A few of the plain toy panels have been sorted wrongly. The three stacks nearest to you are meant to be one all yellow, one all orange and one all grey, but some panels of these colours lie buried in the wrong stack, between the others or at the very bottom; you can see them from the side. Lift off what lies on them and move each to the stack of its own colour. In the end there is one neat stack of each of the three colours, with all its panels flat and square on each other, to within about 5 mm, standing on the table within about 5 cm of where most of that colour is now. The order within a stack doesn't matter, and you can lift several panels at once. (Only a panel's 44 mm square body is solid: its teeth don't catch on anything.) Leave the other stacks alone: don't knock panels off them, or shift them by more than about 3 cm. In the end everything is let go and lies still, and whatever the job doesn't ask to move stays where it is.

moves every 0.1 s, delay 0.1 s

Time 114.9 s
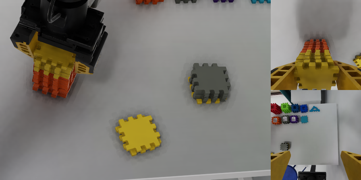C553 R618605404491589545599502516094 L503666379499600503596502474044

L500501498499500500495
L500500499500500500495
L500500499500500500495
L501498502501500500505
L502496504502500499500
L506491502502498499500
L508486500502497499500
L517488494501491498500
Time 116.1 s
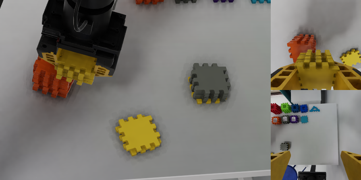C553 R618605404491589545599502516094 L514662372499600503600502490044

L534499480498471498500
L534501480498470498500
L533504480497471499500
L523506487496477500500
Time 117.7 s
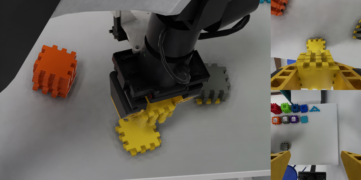C553 R618605404491589545599502516094 L534661361502600504592497540044

L499520496496500503500
L497520495495500503500
L497520494495500503500
L497518494495500503500
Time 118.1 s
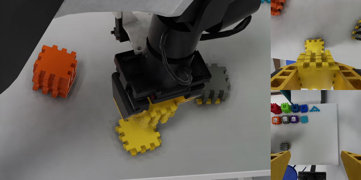C553 R618605404491589545599502516094 L535661361502600504591496540044

L496518494495500503500
L496518494495500503500
L496516494496500503500
L497510496497500502500
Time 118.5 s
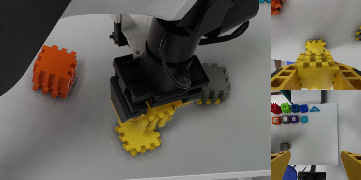C553 R618605404491589545599502516094 L534665360499600502592500540044

L499504498
hold
hold
hold
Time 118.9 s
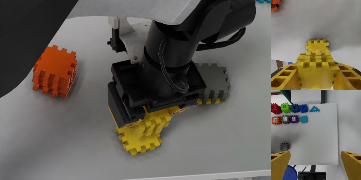C553 R618605404491589545599502516094 L534666360499600501592501540044

L500502500
L501503500
L502509500
L502513499
L500511499
L499509498
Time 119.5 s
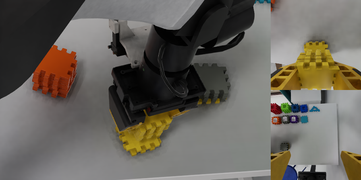C553 R618605404491589545599502516094 L534670360499600501591501540044

L500508499
L500509499
L500509499
L500509499
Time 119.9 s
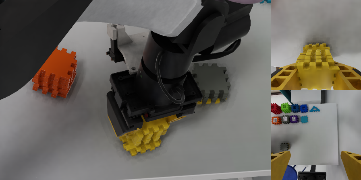C553 R618605404491589545599502516094 L534672360499600501591501540044

L500506499
L500505498
L500504499
L500503499
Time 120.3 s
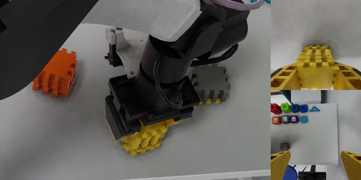C553 R618605404491589545599502516094 L534674360499600501591501540044

L500502499
hold
hold
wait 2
L500500499500500500514
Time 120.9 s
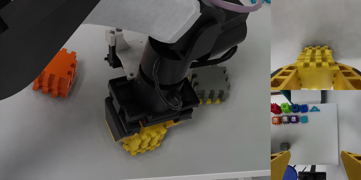C553 R618605404491589545599502516094 L534674360499600500591501540046

hold
L500500500500500500496
L500500500500500500490
L500500500500500500495
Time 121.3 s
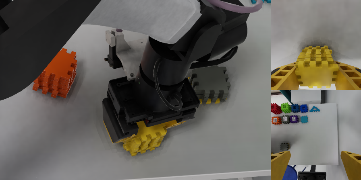C553 R618605404491589545599502516094 L534674360499600500591501540046

hold
hold
hold
L500500500500500500514
L500500500500500500514
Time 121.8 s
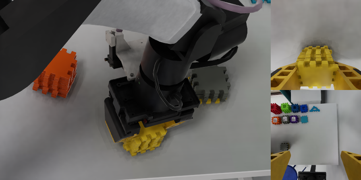C553 R618605404491589545599502516094 L534674360499600500591501540052

L500500500500500500508
hold
hold
hold
L500500500500500500517
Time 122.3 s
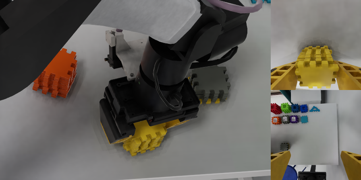C553 R618605404491589545599502516094 L534674360499600500591501540059

L500500500500500500517
L502494501501500499516
L505489503502500498509
L505474503502500498505
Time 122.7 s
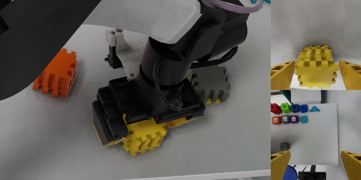C553 R618605404491589545599502516094 L534674359498600500591502540083

L505458504
L509454508503501496500
L514455512504501494500
L522466521504505495500
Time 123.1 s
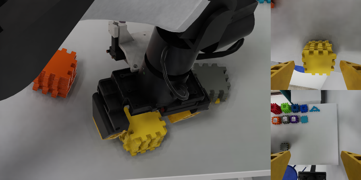C553 R618605404491589545599502516094 L534667359496600499591504540083

L529476529503508496500
L526486527503508497500
L523495526501510499500
L524494529500511500500
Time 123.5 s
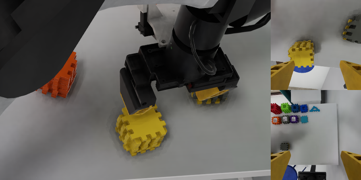C553 R618605404491589545599502516094 L542663365498600500594502535083

L526492532501510498500
L526493535502510498500
L524492534502510499500
L524492533502510498500
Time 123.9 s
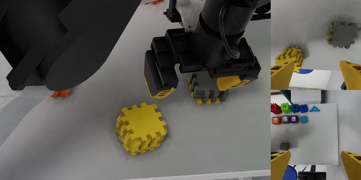C553 R618605404491589545599502516094 L552663374498600500597502526083

L516493526502508498500
L512494523501507498500
L510494521501506499500
L510496521501505499500
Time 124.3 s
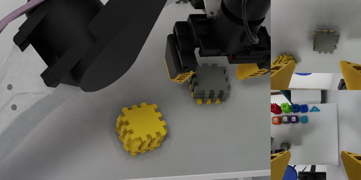C553 R618605404491589545599502516094 L558663379498600500598502519083

L507497518502505499500
L505496517502504498500
L502494514501503498500
L500496512
